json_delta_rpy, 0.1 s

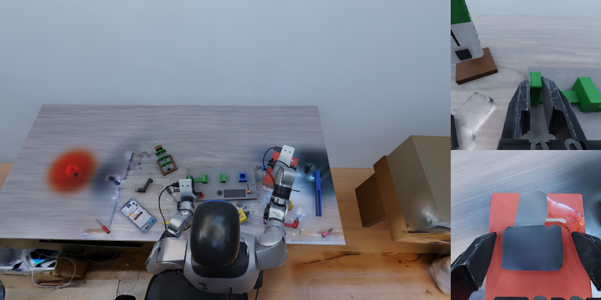R 400 -250 54, 58 -22 -78, -37 -93 -1, 81. L 329 154 50, 96 5 -27, 5 -100 0, 11. Camera -99 -28 1049, 50 3 -87, 2 -100 -2

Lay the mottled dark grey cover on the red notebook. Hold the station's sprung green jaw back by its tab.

{"right": {"position": {"x": -6.4, "y": 2.7, "z": 8.6}, "grip": 1.00}, "left": {"grip": 0.00}}
